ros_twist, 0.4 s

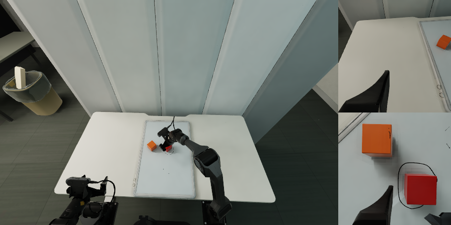R 400 -42 93, 23 23 -95, 70 -71 0, 99. L 113 304 289, 84 1 -55, -4 -100 -8, 100. Camera -74 -52 1000, 65 0 -76, -1 -100 0

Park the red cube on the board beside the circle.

right_twist: {linear: {x: 0.001, y: 0.003, z: -0.095}, angular: {x: 0.01, y: 0.00, z: -0.03}}
right_gripper: {position: 0.084}
left_twist: {linear: {x: 0.000, y: 0.000, z: 0.000}, angular: {x: 0.00, y: 0.00, z: 0.00}}
left_gripper: {position: 0.100}
